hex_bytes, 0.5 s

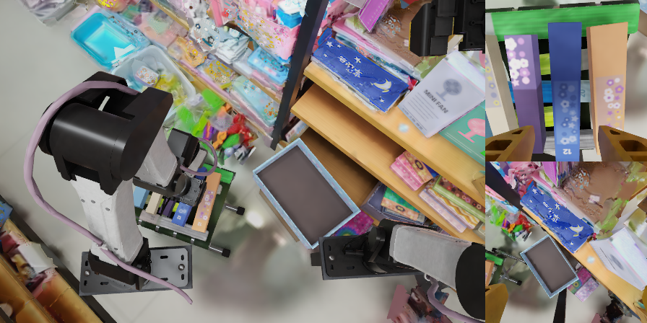R 289 396 293, -1 89 45, 100 -1 4, 94. L -138 836 180, 5 99 13, 93 0 -36, 44. Camera 704, 0 96 28, 100 0 0

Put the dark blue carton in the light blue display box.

8008008008008008000007EB8028718007FF7FF89F
